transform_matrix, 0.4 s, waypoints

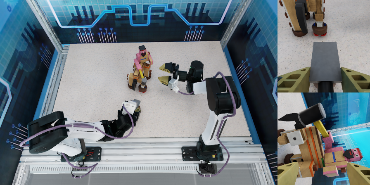R 387 -110 163, 19 98 -2, 22 -2 98, 65. L 217 40 89, 82 -35 -45, -38 -92 1, 38. Camera -165 -2 933, 49 1 -87, -1 -100 -2
right matrix: -0.957 0.217 0.194 0.387 0.194 -0.018 0.981 -0.110 0.216 0.976 -0.025 0.163; gripper: 0.065
left matrix: 0.420 -0.382 0.823 0.217 -0.161 -0.924 -0.347 0.040 0.893 0.014 -0.450 0.089; gripper: 0.038

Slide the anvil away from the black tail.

right matrix: -0.957 0.216 0.194 0.387 0.195 -0.018 0.981 -0.110 0.215 0.976 -0.025 0.163; gripper: 0.064
left matrix: 0.399 -0.347 0.849 0.217 -0.140 -0.938 -0.317 0.049 0.906 0.008 -0.423 0.087; gripper: 0.022
